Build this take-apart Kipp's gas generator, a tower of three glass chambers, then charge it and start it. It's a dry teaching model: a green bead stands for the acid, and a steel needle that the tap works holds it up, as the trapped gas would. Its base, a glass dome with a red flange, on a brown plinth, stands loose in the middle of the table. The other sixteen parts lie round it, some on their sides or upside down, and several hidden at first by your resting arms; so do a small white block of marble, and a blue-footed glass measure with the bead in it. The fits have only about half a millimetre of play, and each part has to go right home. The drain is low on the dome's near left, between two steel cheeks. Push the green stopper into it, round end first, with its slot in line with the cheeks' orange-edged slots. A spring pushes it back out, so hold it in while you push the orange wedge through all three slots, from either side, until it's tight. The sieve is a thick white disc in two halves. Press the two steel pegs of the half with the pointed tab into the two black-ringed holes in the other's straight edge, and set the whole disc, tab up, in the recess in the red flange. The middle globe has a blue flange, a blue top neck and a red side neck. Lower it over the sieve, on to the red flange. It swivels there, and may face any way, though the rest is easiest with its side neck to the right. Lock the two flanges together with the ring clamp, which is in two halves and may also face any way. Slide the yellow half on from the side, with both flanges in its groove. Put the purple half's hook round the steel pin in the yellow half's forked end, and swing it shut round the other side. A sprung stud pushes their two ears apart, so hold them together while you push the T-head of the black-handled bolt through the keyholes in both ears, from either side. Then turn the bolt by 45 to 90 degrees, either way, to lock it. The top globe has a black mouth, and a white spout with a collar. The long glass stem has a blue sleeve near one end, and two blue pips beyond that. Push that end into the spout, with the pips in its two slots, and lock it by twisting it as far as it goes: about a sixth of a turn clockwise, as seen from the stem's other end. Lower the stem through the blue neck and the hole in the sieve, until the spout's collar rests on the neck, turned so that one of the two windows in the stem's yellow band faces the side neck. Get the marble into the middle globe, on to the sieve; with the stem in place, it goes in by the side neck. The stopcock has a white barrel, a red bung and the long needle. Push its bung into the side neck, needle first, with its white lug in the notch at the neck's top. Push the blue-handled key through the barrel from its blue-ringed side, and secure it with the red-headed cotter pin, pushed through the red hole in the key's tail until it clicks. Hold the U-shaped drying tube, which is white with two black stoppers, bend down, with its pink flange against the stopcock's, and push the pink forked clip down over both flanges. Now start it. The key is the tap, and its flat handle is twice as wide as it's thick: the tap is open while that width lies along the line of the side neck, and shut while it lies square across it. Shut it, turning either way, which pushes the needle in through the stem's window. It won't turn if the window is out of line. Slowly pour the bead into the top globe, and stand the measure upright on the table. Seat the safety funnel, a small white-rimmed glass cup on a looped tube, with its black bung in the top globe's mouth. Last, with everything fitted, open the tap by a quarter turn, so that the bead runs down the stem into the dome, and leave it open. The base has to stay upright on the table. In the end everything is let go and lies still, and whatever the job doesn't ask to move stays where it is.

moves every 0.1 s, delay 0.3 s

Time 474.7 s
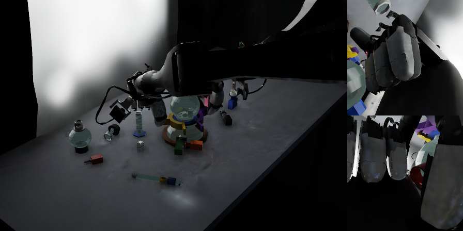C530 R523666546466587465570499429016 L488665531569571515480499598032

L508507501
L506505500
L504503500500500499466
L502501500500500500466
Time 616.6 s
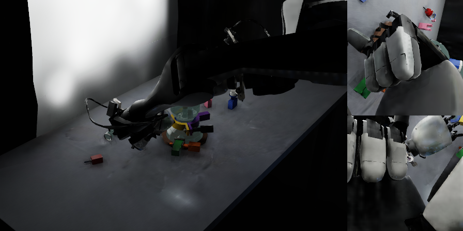C530 R509611511478553582596496529077 L478671515502600509560491580013

R488499531495512493500 L516480495508512503490
R491500526496510494500 L515484495506509501490
R493501528495511495500 L516483494507510501490
R494506533492512493500 L520479494509512502490
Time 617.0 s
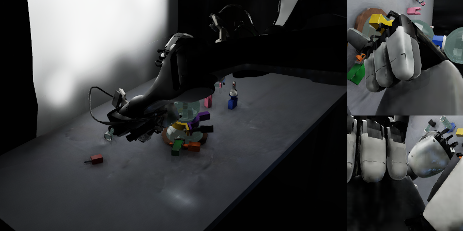C530 R504610519493561579598489517077 L483664514501598518571487569013

R497510537490514491500 L527476493511514502490
R499510539490515491500 L529476493511514503490
R501511537490514492500 L531478494511514503490
R503512534489513493500 L533478497512513503490
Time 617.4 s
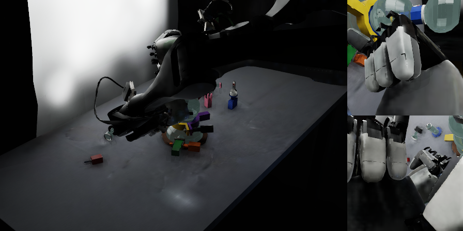C530 R502612531511568573598480503077 L490656512501595530582482554013

R502507522493509496500 L521486498507507501490
R503507521493509496500 L523489500507507502490
R505510523491510495500 L528488502510508505490
R504508518493508496500 L525491502508506503490
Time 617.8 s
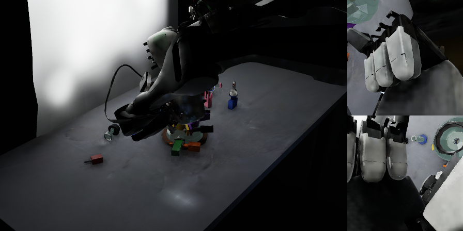C530 R503617543530574560595470490077 L502648511503590544591479537013

R505507517493508497500 L528494505507505503490
R506509518491509496500 L531495510508506506490
R506508518491508497500 L531496510507505505490
R506507519492509497500 L532499514508504505490
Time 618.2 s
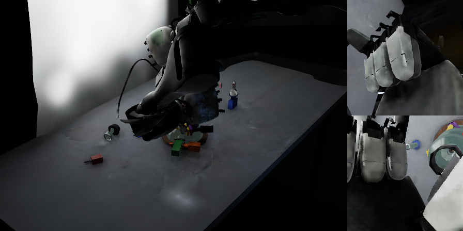C530 R505620549540578549592463484077 L511645512501584555595482527013

R507508518491509497500 L534502516508503507490
R507508516491509498500 L534504516506503508490
R507507515491509498500 L535506518505503508490
R507507515490509498500 L534507521505501510490
